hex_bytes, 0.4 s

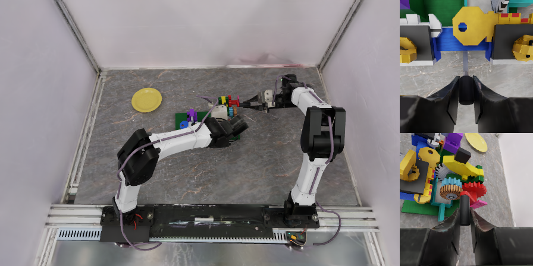R 165 826 583, -97 22 8, -4 -50 87, 16. L 45 874 443, 0 81 59, 100 -3 4, 20. Camera 962, -3 88 48, 100 3 0

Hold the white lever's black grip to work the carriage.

800800800800800800FFF7FC8057FD7FB7FF7F4FFF
